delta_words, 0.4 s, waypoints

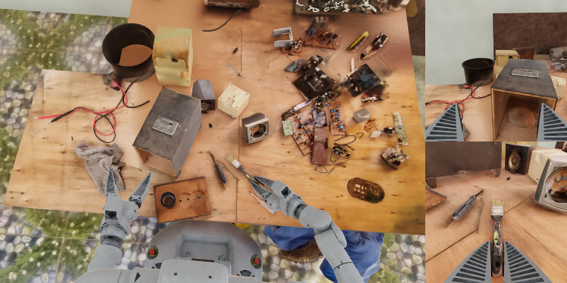R 180 1389 375, -57 57 59, 72 0 69, 17. L -257 1144 335, 8 34 94, 100 1 -9, 119. Camera 1407, 1 93 36, 100 -1 0

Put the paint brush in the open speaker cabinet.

R right 1 up 29 near 3 tipaway 0 close 17 L left 4 down 2 near 1 cw 2
